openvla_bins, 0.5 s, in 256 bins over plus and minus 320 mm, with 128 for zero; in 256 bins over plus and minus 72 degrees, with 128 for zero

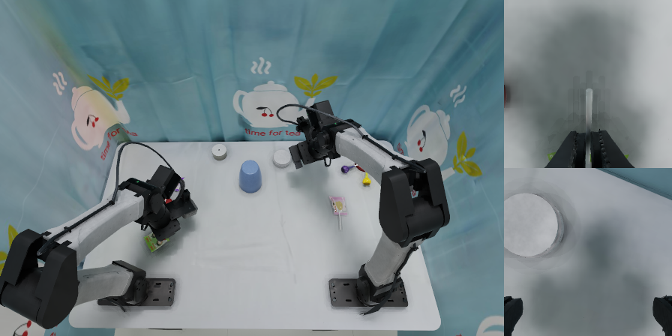R 175 -41 926, -13 16 98, 93 -32 17, 80. L -243 178 860, 1 49 87, 58 71 -40, 3. Camera 874, -1 -50 -87

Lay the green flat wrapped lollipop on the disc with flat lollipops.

104 126 139 124 139 146 254 112 120 137 131 101 78 0
